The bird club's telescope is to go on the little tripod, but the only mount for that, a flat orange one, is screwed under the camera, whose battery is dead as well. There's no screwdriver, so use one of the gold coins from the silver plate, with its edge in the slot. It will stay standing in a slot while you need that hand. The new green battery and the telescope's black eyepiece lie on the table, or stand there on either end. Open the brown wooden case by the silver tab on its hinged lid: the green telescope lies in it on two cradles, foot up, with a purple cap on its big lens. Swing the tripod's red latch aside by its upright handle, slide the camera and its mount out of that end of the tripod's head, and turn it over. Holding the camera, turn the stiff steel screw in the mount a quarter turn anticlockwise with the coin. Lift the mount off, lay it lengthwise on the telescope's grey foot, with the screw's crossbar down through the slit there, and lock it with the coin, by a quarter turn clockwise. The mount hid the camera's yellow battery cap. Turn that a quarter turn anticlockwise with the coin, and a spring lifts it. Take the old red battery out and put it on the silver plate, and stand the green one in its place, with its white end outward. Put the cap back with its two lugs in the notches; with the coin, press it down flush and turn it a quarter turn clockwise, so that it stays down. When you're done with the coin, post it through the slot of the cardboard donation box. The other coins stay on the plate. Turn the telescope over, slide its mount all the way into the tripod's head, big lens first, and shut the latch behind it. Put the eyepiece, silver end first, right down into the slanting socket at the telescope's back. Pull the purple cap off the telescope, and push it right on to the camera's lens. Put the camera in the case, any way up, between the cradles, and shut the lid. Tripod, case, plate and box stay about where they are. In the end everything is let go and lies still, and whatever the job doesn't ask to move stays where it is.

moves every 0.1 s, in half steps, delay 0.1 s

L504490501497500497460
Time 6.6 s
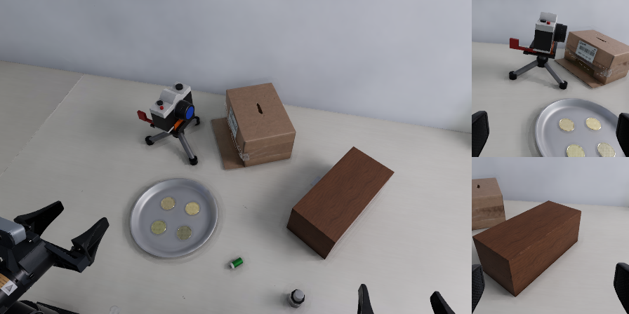C552 R561627282510524596599500490100 L431627315540524588592485463100

L509480502492502492460
L525454508483504484460
L537434513475506476478
L554420523469508469491
L564416529464508466500
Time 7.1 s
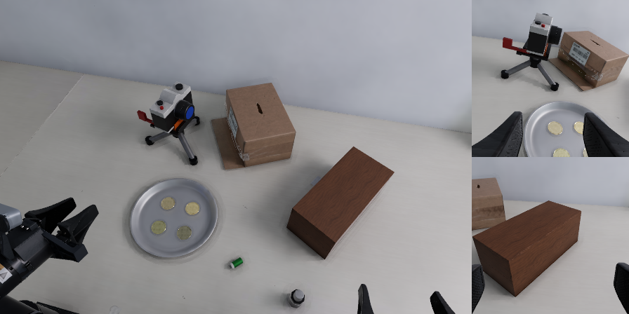C552 R561627282510524596599500490100 L435619317545530584589473463045

L574422538462506467500
L582430544460506467500
L582446544462504473500
L578456543467502478500
L571466541472502481500
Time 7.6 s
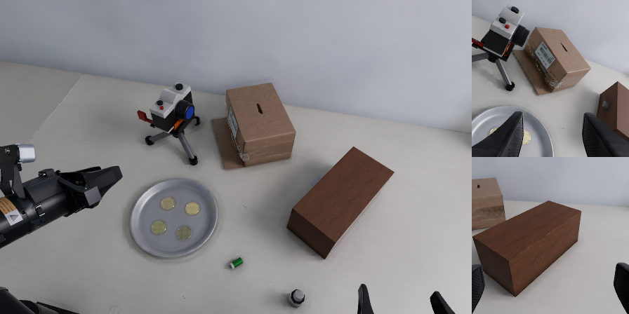C552 R561627282510524596599500490100 L450605326555540573579446470045

L571476541473502483500
L575480542473502484500
L579482541471502483500
L581490540471502483500
L583496540471502483500
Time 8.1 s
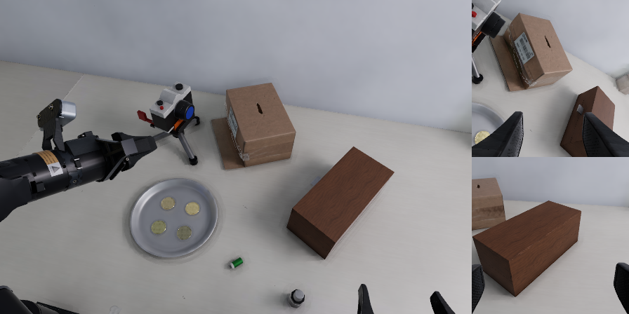C552 R561627282510524596599500490100 L463601334560546566573435479045

L583500538471502485500
L584506535471500485500
L585508533472500487500
L583514532472500487500
L585520531472500489500
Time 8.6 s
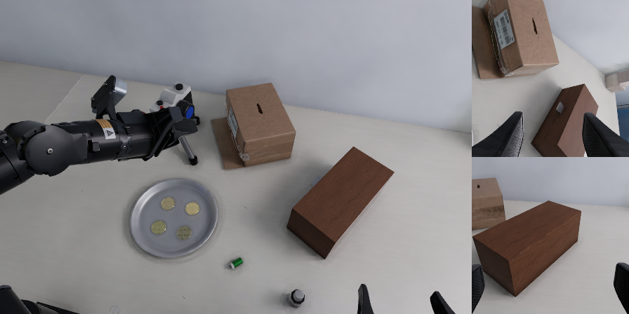C552 R561627282510524596599500490100 L479602343564553556567426493045

L586524529472500489500
L584526527474498488500
L583530523474498488500
L584536521475498490500
L582536520475498490500
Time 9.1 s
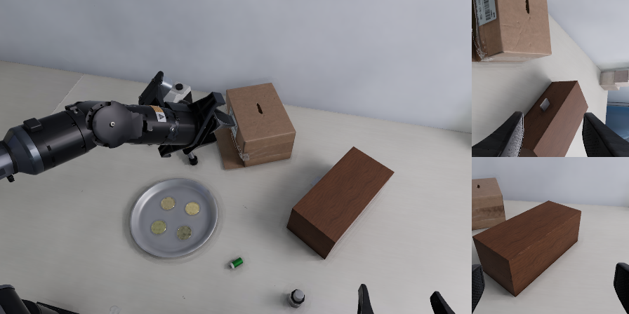C552 R561627282510524596599500490100 L495608349567558547562422507045

L581540516475498490500
L580544514475498492500
L579546510475498492500
L576550507475498492500
L576552505475498492500
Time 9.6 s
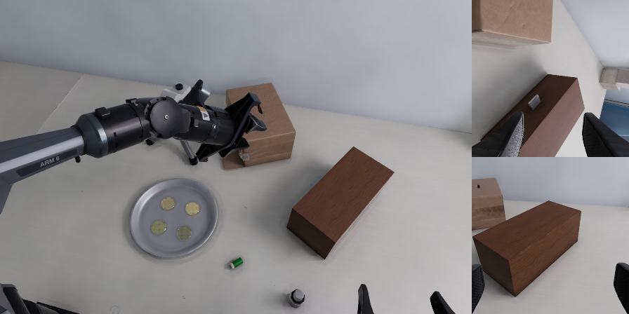C552 R561627282510524596599500490100 L510618354568561539558422521045

L575554503476498494500
L575556501476498494500
L572558497476498494500
L569560496476498496500
L566562493476498496500
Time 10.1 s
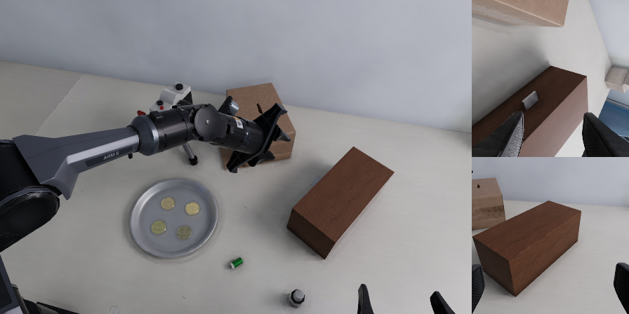C552 R561627282510524596599500490100 L524630356569565531556424534045

L565564489476496496500
L563564487478496496500
L544542488484498496500
L538538488487498497500
L536532488487498497500
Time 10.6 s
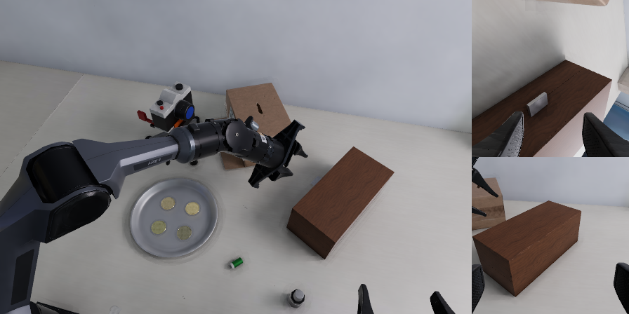C552 R561627282510524596599500490100 L534643355569568525554429545045

L536534488487498497500
L532532487487500497500
L527528486489500497500
L524520487491500498500
L520516489493500498500
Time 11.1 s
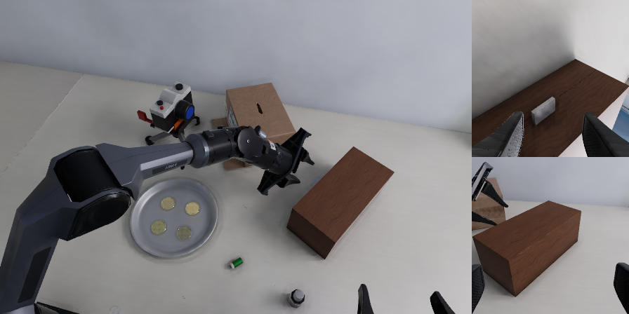C552 R561627282510524596599500490100 L539649354569569521552431550045

L520512489493500498500
L518514491493500498500
L518514491493500498500
L518514489493500498500
L513510488
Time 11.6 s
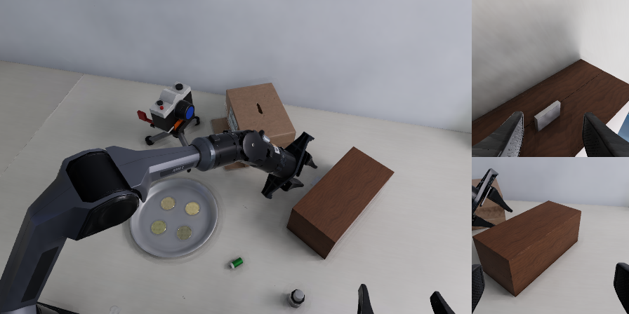C552 R561627282510524596599500490100 L541652354570569520552432552045

L511504489
L510500491
L510500491
L508500492
L508500492
L508500492
L508500492
L508500492
L508500492
L506500492
L505500495
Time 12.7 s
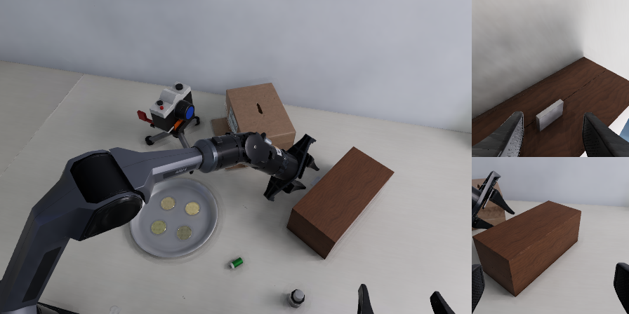C552 R561627282510524596599500490100 L542653353570569519551433553045

hold
hold
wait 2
L504506501
L506510500
L515518500501498502500
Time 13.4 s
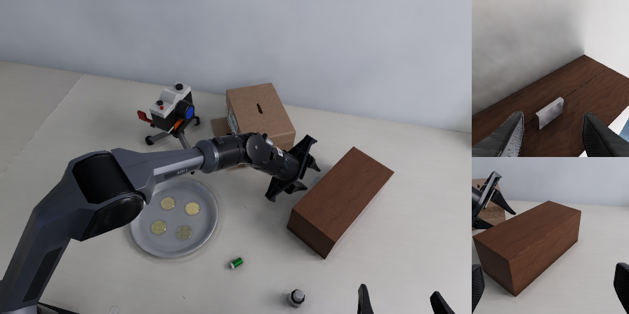C552 R561627282510524596599500490100 L543654352570569519551433554045

L521522501
L524524504502496499500
L521524509
L516518512
L512510513
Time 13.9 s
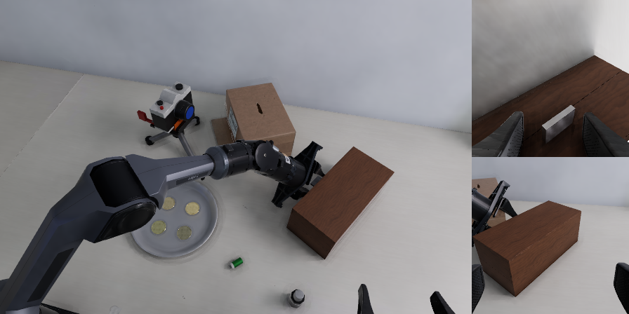C552 R561627282510524596599500490100 L548659352570569518551434556045

L507502512
L503498512
L500496508504500501489
L500496508504500501489
L500498508504500501494
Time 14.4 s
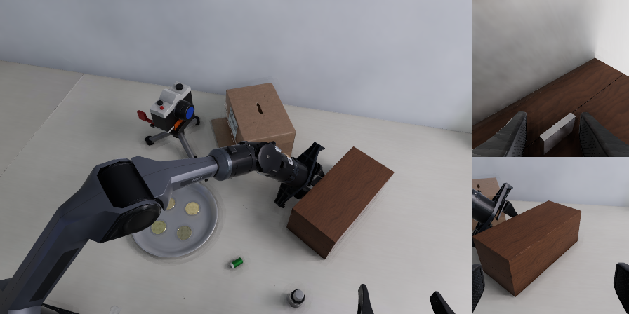C552 R561627282510524596599500490100 L549659353570569519550434556038

L499500504
L497500505
L497500505
L499494502509500504500
L499488502514500505500
L500474500525500510500
